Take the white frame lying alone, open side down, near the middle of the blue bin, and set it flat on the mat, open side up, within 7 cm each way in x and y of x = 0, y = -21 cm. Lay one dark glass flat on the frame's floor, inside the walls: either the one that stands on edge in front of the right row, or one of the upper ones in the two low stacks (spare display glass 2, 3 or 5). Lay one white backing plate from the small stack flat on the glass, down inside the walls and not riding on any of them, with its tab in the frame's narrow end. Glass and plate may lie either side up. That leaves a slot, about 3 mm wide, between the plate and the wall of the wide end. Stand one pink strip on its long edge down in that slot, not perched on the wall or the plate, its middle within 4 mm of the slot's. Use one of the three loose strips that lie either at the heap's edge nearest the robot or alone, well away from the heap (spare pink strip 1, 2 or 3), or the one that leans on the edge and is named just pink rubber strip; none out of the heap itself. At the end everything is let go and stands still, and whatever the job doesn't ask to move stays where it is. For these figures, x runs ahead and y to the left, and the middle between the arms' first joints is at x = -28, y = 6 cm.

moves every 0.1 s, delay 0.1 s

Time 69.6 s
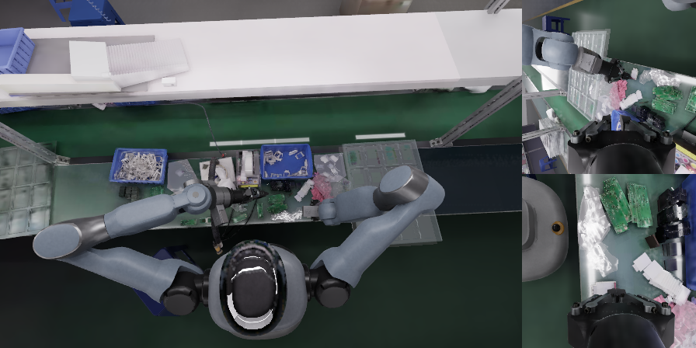C572 R553818313490597522498478597001e595660297 L503747314573564524439577481016e366677262

R501501498
R501501497
R501501497
R500501497
R500501497
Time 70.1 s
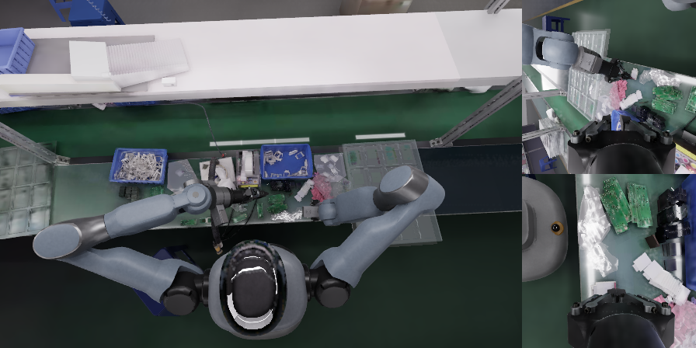C572 R553818313490597523498477597001e595660297 L503747314573564524439577481016e366677262

R501501497
R501501497
R500501497
R500501497
R500501497
R500500498
R500498499
R500499500
R500499503
R500500503
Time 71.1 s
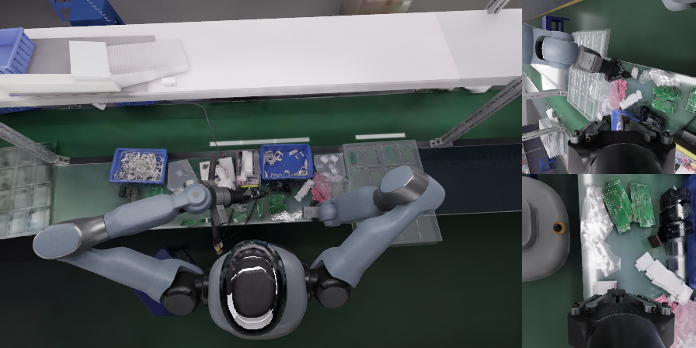C572 R553818312490597521498478598001e595660296 L503747314573564524439577481016e366677262

R500500503
R500500503
R500500503
R500500502
R500500501
hold
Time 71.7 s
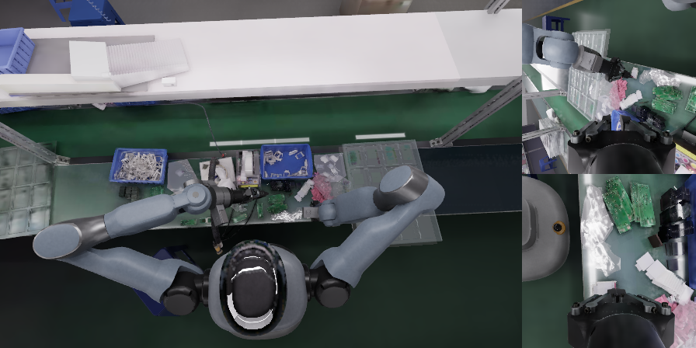C572 R553818312490597522498478598001e595660297 L503747314573564524439577481016e366677262

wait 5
R500500499
R501500499
R502500499
hold
hold
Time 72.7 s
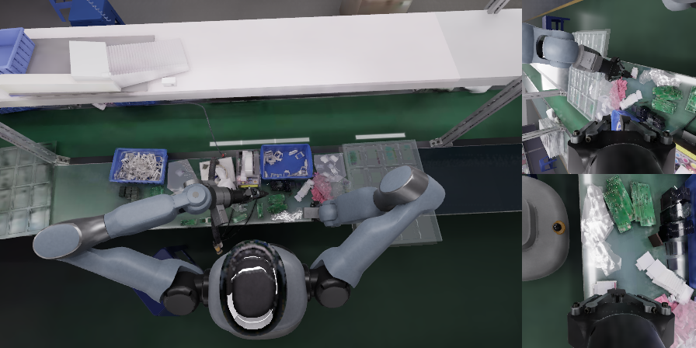C572 R554818312490597522498478597001e595660297 L503747314573564524439577481016e366677262

hold
R500500500
R500501500
hold
R500502500
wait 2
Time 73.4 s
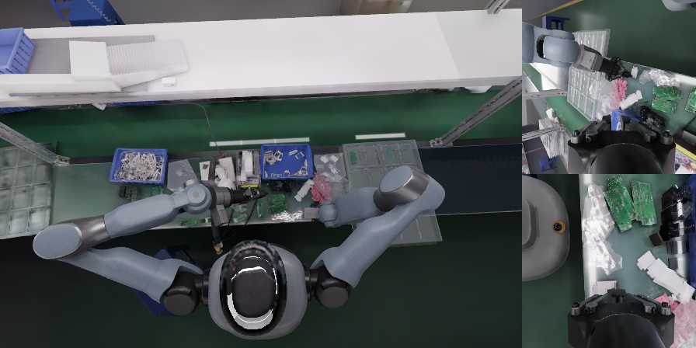C572 R554819311490597522498478598001e595660297 L503747314573564524439577481016e366677262

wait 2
R500500501501499500508
R500500501501499500508
R501500499500500500506
hold
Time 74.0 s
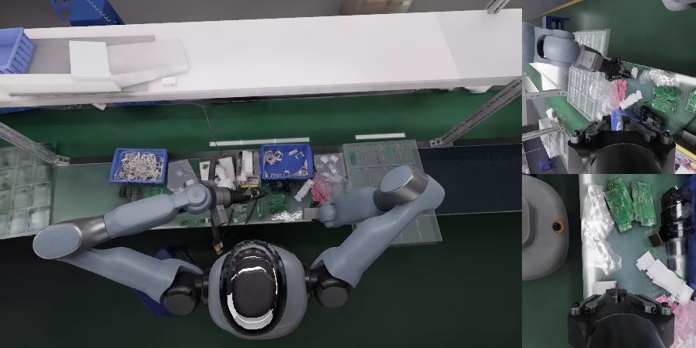C572 R554819312490597523497477597005e595660297 L503747314573564524439577481016e366677262

R501497498
R501494498
R500488496
R501483495
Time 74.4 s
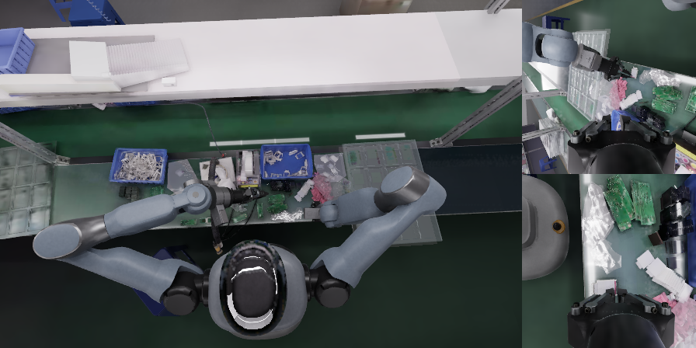C572 R554817311490597523498477597006e595658295 L503747314573564524439577481016e366677262

R509477490500499500530
R517473485500499500530
R522473482500500500521
R522473482500500500505
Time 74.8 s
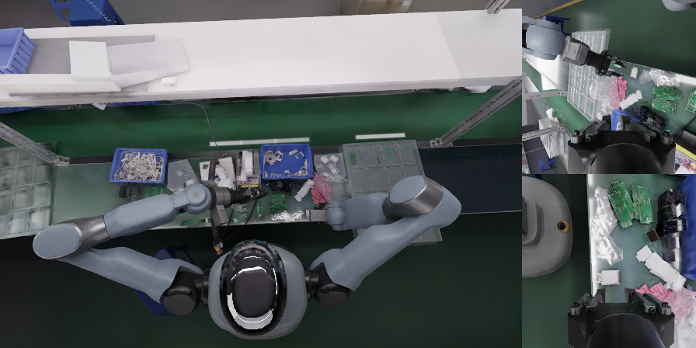C572 R559808307489597522497477597033e595649285 L503747314573564524439577481016e366677262

R517480486
R511487491
R504494495
R501498498
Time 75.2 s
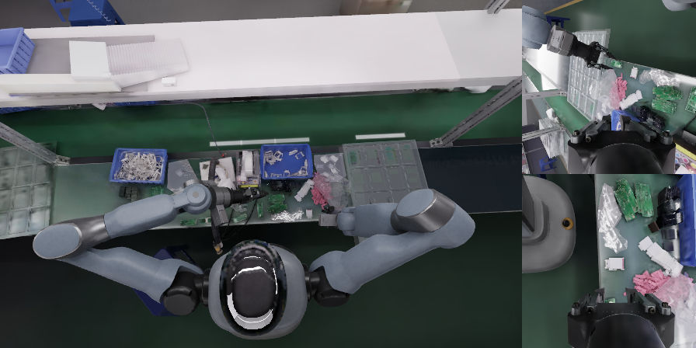C572 R565801302489597522498477597035e593640275 L503747314573564524439577481016e366677262

hold
hold
hold
hold
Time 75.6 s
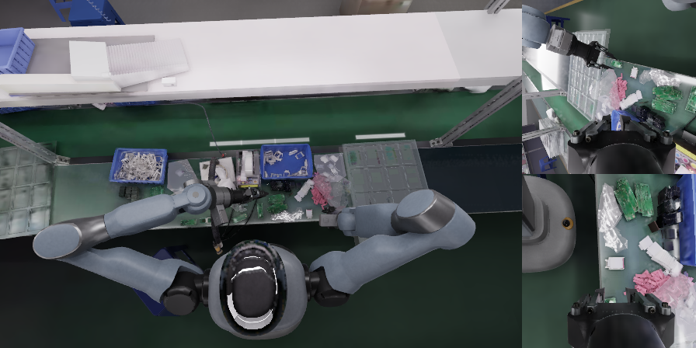C572 R566801302489597522498477597035e593640275 L503747314573564524439577481016e366677262

hold
hold
hold
hold
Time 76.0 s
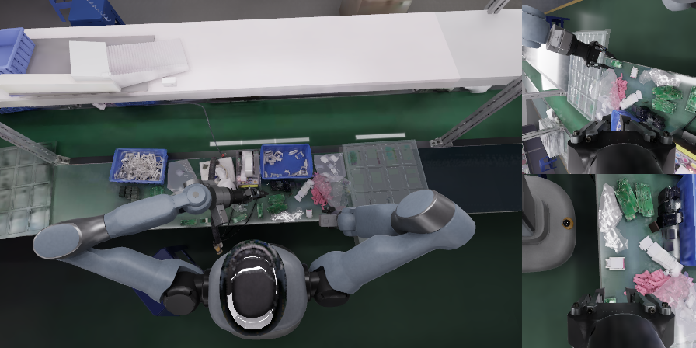C572 R566801302490597522497477597035e592639275 L503747314573564524439577481016e366677262

hold
hold
hold
hold
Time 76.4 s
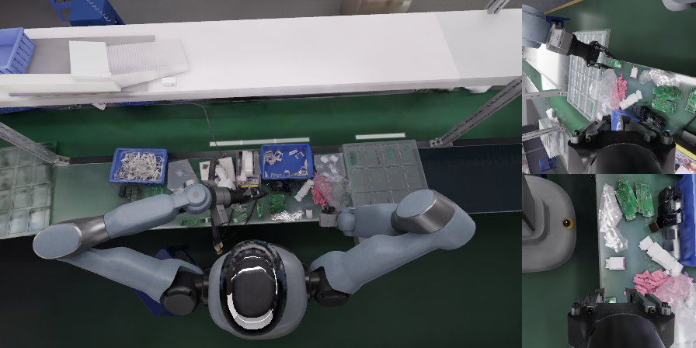C572 R566801302490597522497477597035e592639275 L503747314573564524439577481016e366677262

done
